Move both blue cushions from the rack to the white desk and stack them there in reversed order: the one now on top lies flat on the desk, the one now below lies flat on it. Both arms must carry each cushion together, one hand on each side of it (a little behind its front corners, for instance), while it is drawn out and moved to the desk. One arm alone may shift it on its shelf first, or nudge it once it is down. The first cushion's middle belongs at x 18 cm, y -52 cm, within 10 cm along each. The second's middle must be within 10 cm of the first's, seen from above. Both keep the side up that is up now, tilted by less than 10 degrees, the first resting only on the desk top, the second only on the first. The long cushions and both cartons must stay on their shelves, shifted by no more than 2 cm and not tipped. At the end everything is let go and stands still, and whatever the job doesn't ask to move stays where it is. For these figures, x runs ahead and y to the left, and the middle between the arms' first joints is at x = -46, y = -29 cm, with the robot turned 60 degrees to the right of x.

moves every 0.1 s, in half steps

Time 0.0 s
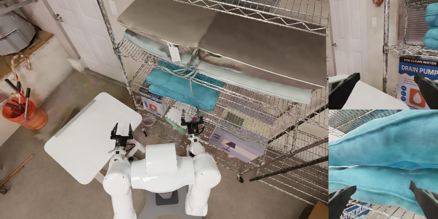C561 R542748387490469595600497509088e542767246 L430764368502500600600499498088e449757227

R502500494500500496500 L502496500500502496500
R505500488503500492500 L502490500501506490500
R512500473503502482500 L506478502499512480500
R518500463504502474500 L508468506500516472500
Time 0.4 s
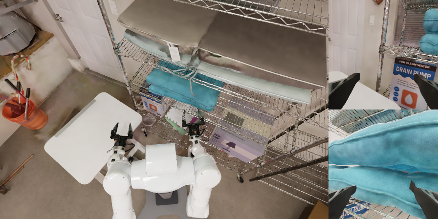C561 R544747383488468594599488508088e544765243 L431762368509501600599487491088e447758228

R525498453506502468500 L511456509500518466500
R525498448506504464500 L513452509499522460500
R527498448506502464500 L517448513497522460500
R529496450506502464500 L517448517493522459500
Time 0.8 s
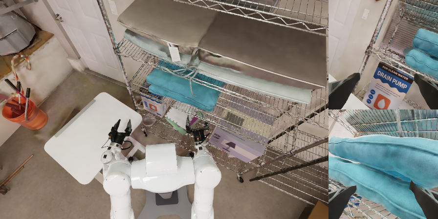C561 R550746373481466592593463505088e549759235 L434753370525499597587457477088e443762233

R529496452504502462500 L523446521491522459500
R531492454504500464500 L522446525490520461500
R533488458506500464500 L526448530488520463500
R532488462506500462500 L528452532488518467500
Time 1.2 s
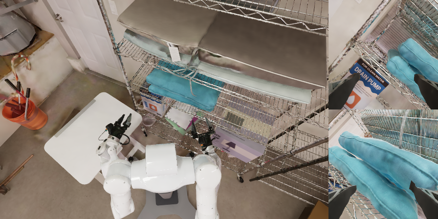C561 R556744364473468591579439503088e553753229 L440743376540499592567432471088e440768246

R534484470504498462500 L526458532488514471500
R534482476502498462500 L526462532488512473500e478518561
R531478480502498462500 L526464532489512477500e463510552
R531476484502498462500 L528474530487514481500
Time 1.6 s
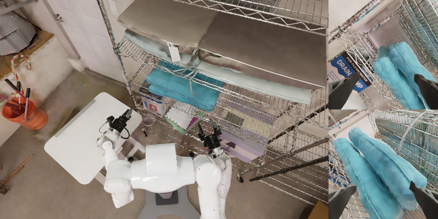C561 R563739359464474589560420501088e560749226 L446736382548500588549417473088e437772259

R531474492502496462500 L530472532487514481500
R532474500500496462500 L530470532485514481500e445496551
R532472508498498464500 L532470534483516481500e411484544
R529470512498498464500 L534474536481518483500
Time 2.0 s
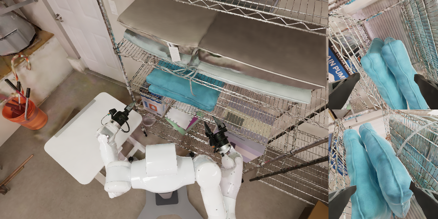C561 R569733360456485588536407502088e571746228 L452730389558502581533408478088e427771272

R525466518496498462500e569472512 L537470540479520483500
R527468524494498462500e573468517 L539468543477522483500e417460577
R522468525494498464500 L539466547475524482500e419450581
R524468528494500466500 L539470547473524484500
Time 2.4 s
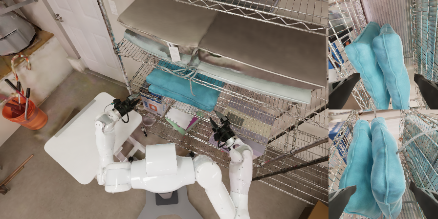C561 R574727364453498588513401505088e583741231 L460723396570505571519402489088e413765286

R518472525496502470500 L533470542477520484500
R515478521496502476500 L528476536479518487500
R509488513497500484500 L518484525485512491500
R505492508499500490500 L509490517492506495500
